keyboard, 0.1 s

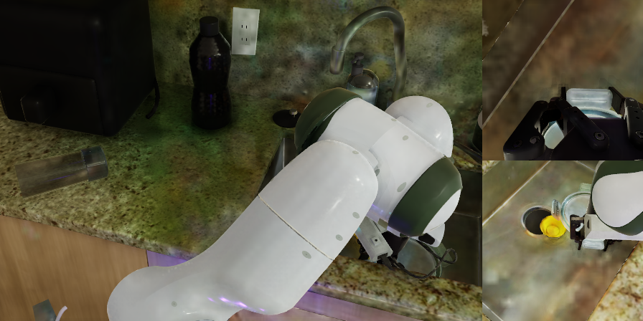R 283 1013 906, -22 98 4, -31 -10 95, 63. Camera 1032, 0 61 79, 100 0 0

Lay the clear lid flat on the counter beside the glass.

> d1 r13 w3 x40
